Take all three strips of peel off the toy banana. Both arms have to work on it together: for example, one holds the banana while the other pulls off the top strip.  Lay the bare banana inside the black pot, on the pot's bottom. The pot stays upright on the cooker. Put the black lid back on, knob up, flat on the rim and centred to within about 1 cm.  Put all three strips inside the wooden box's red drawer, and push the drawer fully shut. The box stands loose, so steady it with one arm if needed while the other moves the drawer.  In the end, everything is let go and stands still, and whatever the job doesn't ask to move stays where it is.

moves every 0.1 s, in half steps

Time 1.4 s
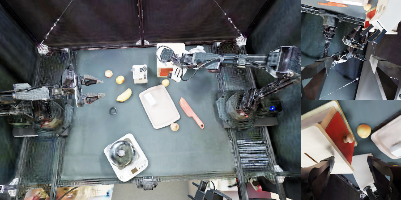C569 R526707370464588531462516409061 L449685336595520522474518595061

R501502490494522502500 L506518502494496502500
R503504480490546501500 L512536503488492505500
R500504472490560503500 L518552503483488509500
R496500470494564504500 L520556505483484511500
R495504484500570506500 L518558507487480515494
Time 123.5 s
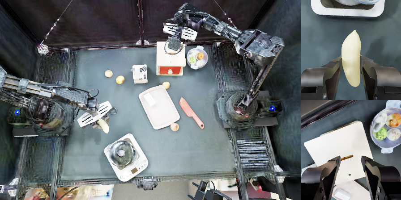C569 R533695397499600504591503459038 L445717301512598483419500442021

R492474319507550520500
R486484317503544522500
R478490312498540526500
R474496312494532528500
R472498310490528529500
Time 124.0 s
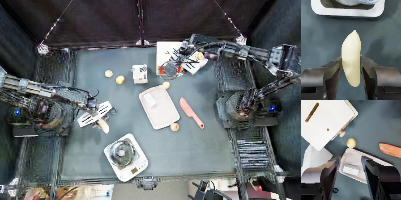C569 R530692360484598509568518429038 L445717301512598483419500442021

R466502313484522527500
R462504317482518525500
R449508322479514519500
R441508328477512517500
R430512337477510513500
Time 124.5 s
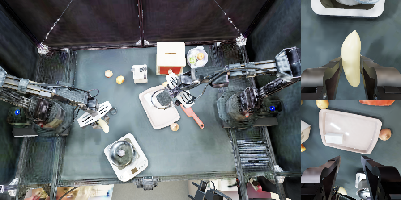C569 R520693324470595501552517416038 L445717301512598483419500442021

R418508340477510513500
R410508346477510511510
R406506348477510511510
R406508350477512511506
R405506352475514510500
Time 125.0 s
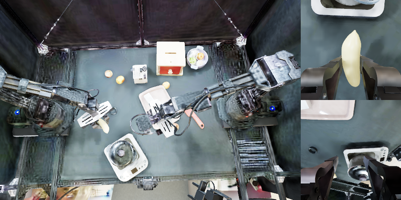C569 R500696294463592491540507409047 L445717301512598483419500442021

R408508372479510511500
R411508392483506509500
R423506421490502507500
R432504439492500505500
R461496457496498504500
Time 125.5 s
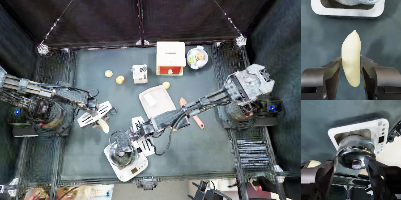C569 R483701279459590487535502406047 L445717301512598483419500442021

R484490467496498504500
R498486472496496504500
R502486474496498504500
R502486474496498504500
R504484474494496504500
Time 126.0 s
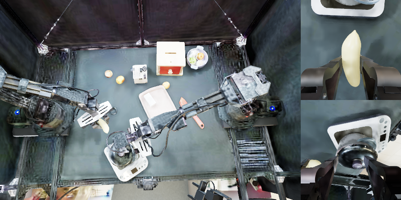C569 R481701279459590487535502406047 L445717301512598483419500442021

R504484474494496504500
R502484474496496504500
R504486474496496504500
R502484474496496504500
R504486474496496504500
R504486474496496504500
R504486474496496504500
R504486476496498504500
R504486476496498504500
R504486476496496504500
R504486476496496504500
R504486476496498504500
R504486474496496504500
R504486474496496504500
R504486474496496504500
R504486474496498504500
R504486474496498504500
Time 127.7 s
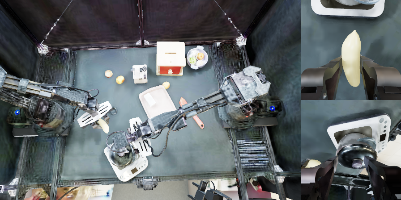C569 R481701279459590487535502406047 L445717301512598483419500442021

R504486474496496504500
R504486474494496504500
R504486474496496504500
R504486474496496504500
R504486474496496504500
R488490463494496504500
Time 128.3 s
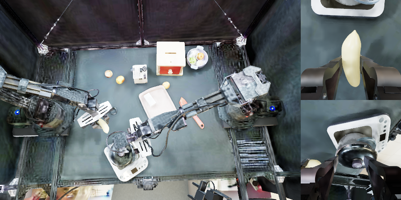C569 R481701279459590487535502406047 L445717301512598483419500442021

R473492452494496504500
R460494439494494504500
R452496433494492506500
R458498435492494505500
R466502440492494505500
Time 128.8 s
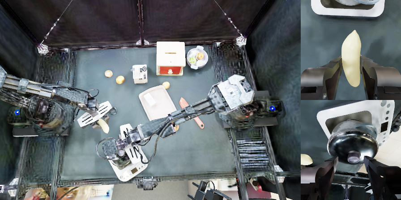C569 R471704272459590485536500407047 L445717301512598483419500442021

R479504453494494506500
R487504459496496504500
R490502463496496506500
R494500464496496506500
R498492466496496506500
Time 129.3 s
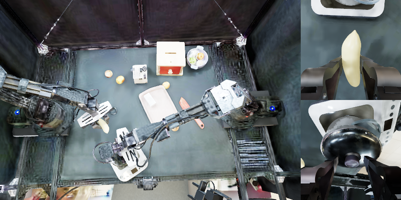C569 R468709270459590485536501407047 L445717301512598483419500442021

R502484466494496504500
R502480468494496504500
R504480468494496504500
R504480470496496506500
R504478470496496506500
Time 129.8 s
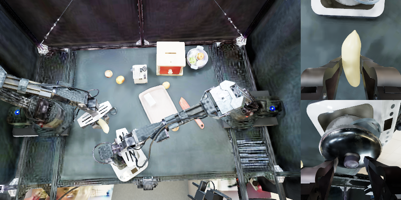C569 R467710270459590484536500407047 L445717301512598483419500442021

R504480470496496506500
R506480470496496504500
R506480470494496504500
R506480470494496504500
R506480470496496504500
R506480472496496504500
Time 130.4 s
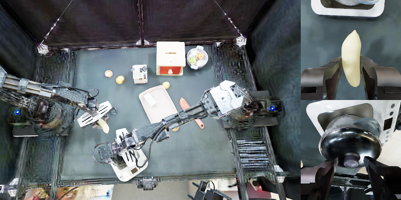C569 R467710270459590484536500407047 L445717301512598483419500442021

R504480470496496504500
R504480470496496504500
R504478470496496506500
R504478472496496506500
R504478470496496506500
R508480470496496504500
R508480470494496504500
R508482470494496504500
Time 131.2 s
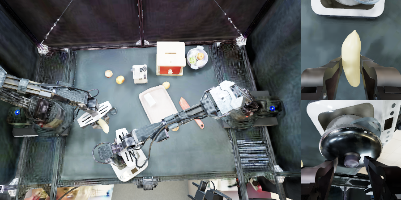C569 R467710270458590484536500407047 L445717301512598483419500442021

R506480470494496504500
R506480472496496504500
R508482474496496504500
R508480472496496504500
R506480472496496504500
R506480472496496504465
R508480472496496504465
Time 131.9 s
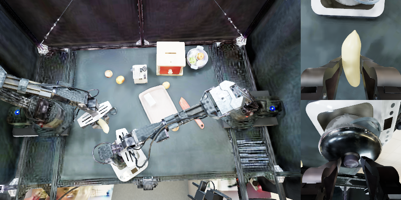C569 R467710270458590484536500407034 L445717301512598483419500442021

R506480472496496504477
R506480472496496504481
R506480472496496504481
R506480472496496504481
R506480472496496504490
R506480472496496504490
R506480472496496504490
R506482474496496504490
R505458482
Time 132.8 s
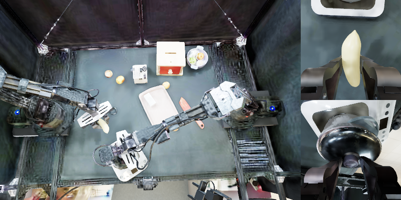C569 R468709267459590483538499407032 L445717301512598483419500442021

R503436492
R512414505
R523402510
R561426524500500502490 L504480494509504493490
R596458540500500498490 L509460491519512483490
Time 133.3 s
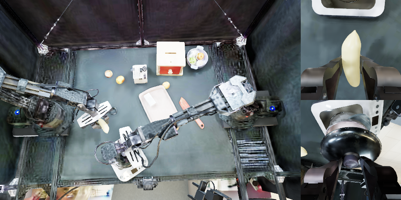C569 R475697269459590482538499407032 L445716301514598486418504443021

R615484548 L523446479533520478490
R619492550 L536440472542524475490
R619498550 L551456459544526477490
R619500552500500504490 L561470454543524479490
R601504543 L559486458539520481490
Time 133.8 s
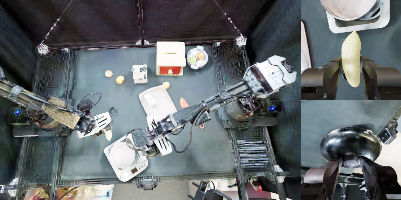C569 R500695280458589482538499407032 L453708293529595511413531462021

R584504536498500504490 L553490461533516482490
R549506519 L535492480521510487490
R523508510 L520492493510506495490
R508510505 L510494503
R506510504 L508496503
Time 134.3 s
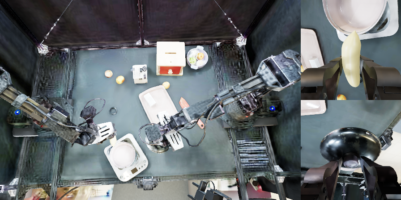C569 R508694283457588481538499407032 L458707288535592519413540471021

R504508502 L506496502
R504508502 L506496504
R504508502 L506494504
R504508504 L506494504
R504508504 L506494502
R504508502 L506494504
R504510502 L506494504
R504506502 L506496502
R504508502 L504496502
R504508502 L504498502
R504510502 L504498502
R504508502 L504498502
R504508502 L504498502
R504508502 L504498502
R504508502 L504498502
R504508502
R504508502
R504508502
R502506502
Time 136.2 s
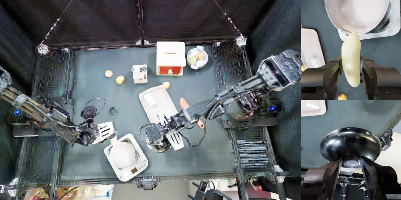C569 R508695283457588481538499408032 L459707289536591520413540471021

R502504500
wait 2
L510500477
L519500455
L524502433
L525502417
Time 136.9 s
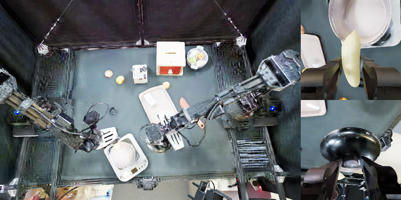C569 R509695283457588481538499408032 L463707282536591520413540471021

L528502416
L529504418
L526518446
L520530471
R500500500500500500483 L519538491
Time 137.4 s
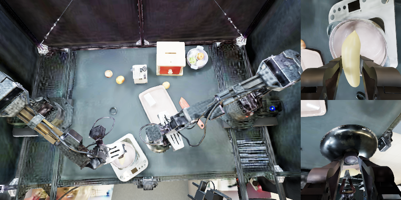C569 R508695283457588481538499408026 L468711270535591520413540472021

R498500502500500500487 L520538499
R500500500500500500487 L522542505
R500500500500500500487 L519546511
L515546511
L511544511
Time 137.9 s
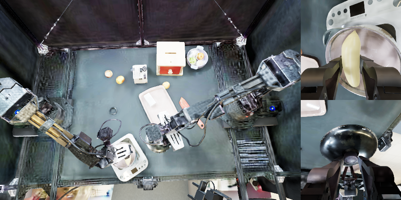C569 R508695283457588481538499408026 L474721270536591520413541472021

L507536510
L505530510
L499520508
L496510506
L494504504
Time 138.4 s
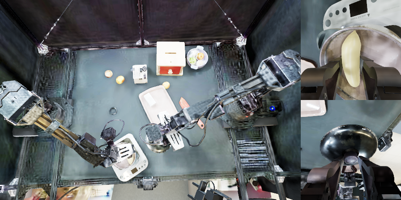C569 R508695283457588481538499408026 L476725271536591520413541472021

L494502504
L494502504
L494500504
L494500504
L494500504
L494500504
L494500504
L494500504
L494500504
L494500504
L494502504
L496500502
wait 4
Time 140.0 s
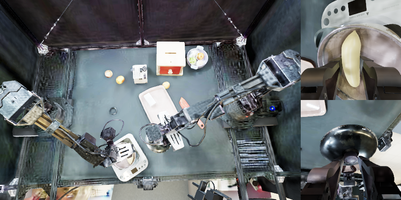C569 R508695283457588481538499408026 L475726272536591520413540471021

hold
hold
hold
hold
hold
L500498500500500498514
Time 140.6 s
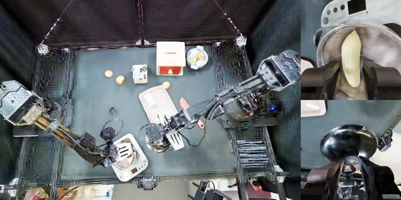C569 R508695283457588481538499408026 L475726272536591520413540471023

L500498500500500500512
L500498498498500500507
hold
hold
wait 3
L494486496
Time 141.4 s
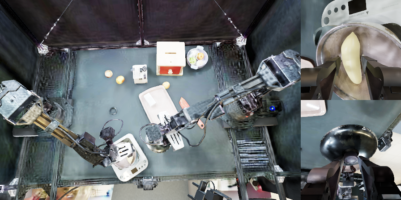C569 R508695283457588481538499408026 L474725272536591519413540470031

L488472493
L479442489
L467420482
L455406487500504502500
L448402495498504506500
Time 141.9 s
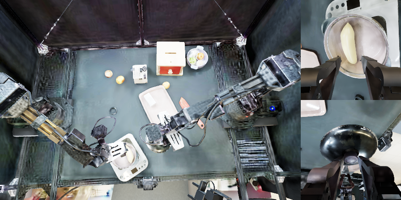C569 R508695283457588481538499408026 L467712272534592520412538471031

L434428536493506520500
L421456571488506529500
L415478601480502535500
L413486613476496534500
L411488608468490528500
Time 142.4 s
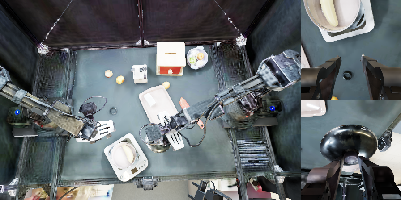C569 R508695283457588481538499408026 L450703289514599506405515472031

L407490604464486524500
L424494585467482514500
L440498566473480508500
L466502534484488505500
L485502511492494503500
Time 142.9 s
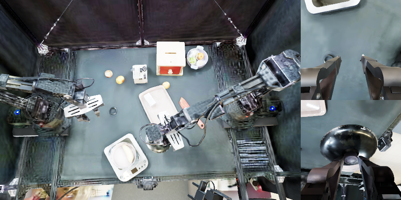C569 R508695283457588481538499408026 L437700305508599488408502461031

L496506498
L500506498
L502506498
L500506498
L502506498
L500506498
L500506500
L502506500
L502506500
L502506500
L502506500
L500506500
L502506500
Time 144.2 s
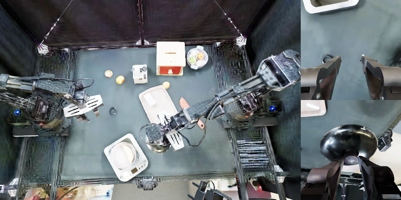C569 R508695283457588481538499408026 L436701305507599487408501460031

L502502500
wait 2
R475502490502500498490
R449504481
R420504469504500496490
R402504464
